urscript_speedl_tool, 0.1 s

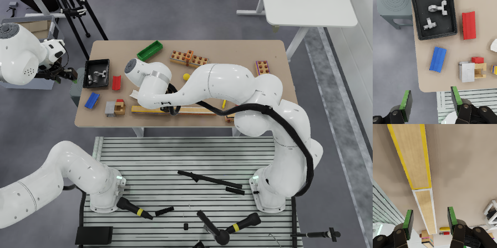R -73 978 547, 43 91 0, 7 -3 100, 54. L -540 809 576, 0 98 17, 100 0 1, 63. Camera 1043, -1 91 41, 100 1 0

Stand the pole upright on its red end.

speedl(in_tool([-0.030, -0.014, 0.018, 0.03, -0.11, -0.09]), a=5) # right
rq_move(88) # right
speedl(in_tool([0.000, 0.000, 0.000, 0.00, 0.00, 0.00]), a=5) # left
rq_move(61) # left
